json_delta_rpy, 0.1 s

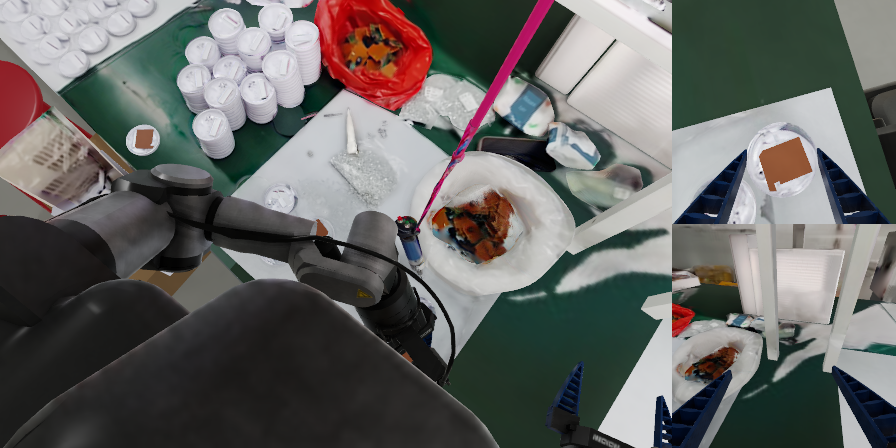R 337 -323 230, 93 24 -28, 26 -97 2, 101. L 218 -108 36, -14 -56 -82, -97 26 0, 67. Camera 131 -13 879, 22 18 -96, 62 -78 0

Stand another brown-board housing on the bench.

{"left": {"position": {"x": 0.0, "y": -0.3, "z": -0.7}, "grip": 0.25}}
